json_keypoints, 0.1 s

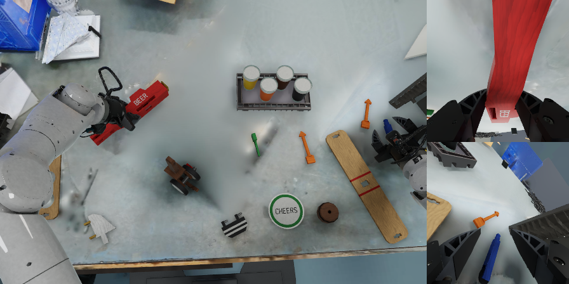R 487 -529 66, 83 2 -55, 40 -71 58, 59. L 587 229 44, 33 -37 -87, 75 66 0, 46. Camera 120 6 1026, 34 -2 -94, -5 -100 0
{"right": {"points": [386.9, -531.5, 132.7, 471.1, -501.2, 43.5, 502.7, -557.7, 89.4]}, "left": {"points": [547.9, 274.2, 148.4, 612.1, 251.3, 44.3, 562.7, 207.6, 44.4]}}

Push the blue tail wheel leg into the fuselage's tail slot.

{"right": {"points": [378.5, -552.2, 122.5, 456.2, -521.3, 27.5, 485.2, -586.8, 63.9]}, "left": {"points": [547.4, 274.0, 148.2, 594.6, 235.9, 44.2, 579.6, 222.7, 44.2]}}
